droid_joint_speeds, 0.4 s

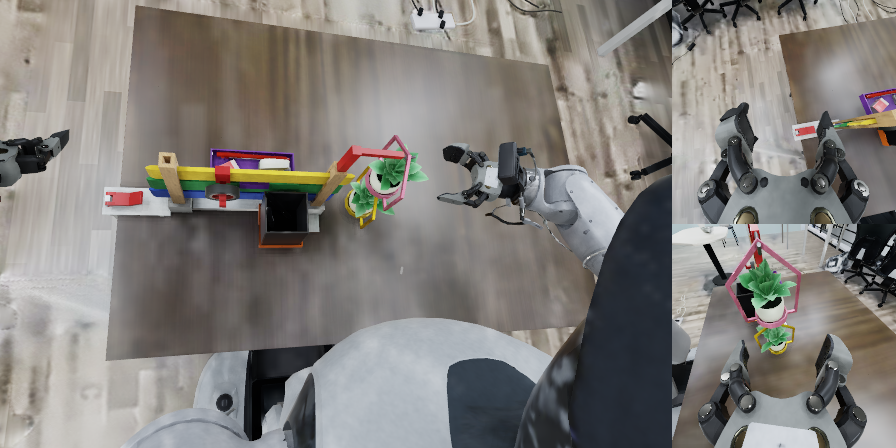R joints 124 19 -133 -94 -40 -55 -8, 409 -198 231, 25 93 -26, 97 -26 -1, 99. L joints 148 -20 -146 -108 11 -10 -24, 435 489 269, 81 -16 -56, -19 -98 0, 86. Camera 141 208 875, 24 -26 -94, -6 -96 26

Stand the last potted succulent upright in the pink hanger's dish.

[0.01, -0.01, 0.02, 0.09, -0.04, -0.09, -0.06, 0.17, 0.00, 0.00, 0.00, 0.00, 0.00, 0.00, 0.00, 0.29]
